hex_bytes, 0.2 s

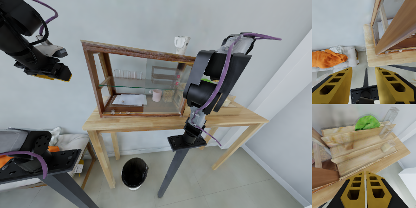R 371 100 525, 31 64 70, 95 -19 -25, 0. L -379 145 359, -9 78 61, 100 6 8, 44. Camera 409, 7 52 85, 99 -13 0

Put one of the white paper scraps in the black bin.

71767B61786AA53853FFF6F6A5583B5FC9188D085D
